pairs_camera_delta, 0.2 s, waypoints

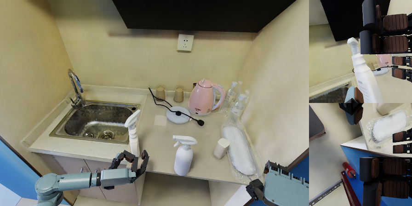R 377 290 503, 10 73 68, -86 41 -31, 85, tips -75 -61 117, -97 -158 118, -74 -171 114, -14 -81 61, 5 -92 52. L -108 217 617, -9 -69 72, 98 -18 -5, 83, tips -75 66 113, -92 160 115, -68 173 112, -12 82 61, 8 92 53. Base. Camera 686, 0 -78 -63

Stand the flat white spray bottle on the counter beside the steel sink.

R: position x=+0 y=+0 z=+0 rotation rx=+0.1 ry=-0.1 rz=+0.0 grip=+1 thumb thumb_x=+0 thumb_y=+0 thumb_z=+0 index index_x=+0 index_y=+0 index_z=+0 middle middle_x=+0 middle_y=-1 middle_z=+0 ring ring_x=+0 ring_y=+0 ring_z=+0 little little_x=+0 little_y=+0 little_z=+0 | L: position x=+1 y=-6 z=+6 rotation rx=-0.3 ry=+0.0 rz=+0.2 grip=+2 thumb thumb_x=+0 thumb_y=+0 thumb_z=+0 index index_x=+0 index_y=+0 index_z=+0 middle middle_x=+0 middle_y=+0 middle_z=+0 ring ring_x=+0 ring_y=+0 ring_z=+0 | base forward=+7 left=-2 turn_left=+0.2
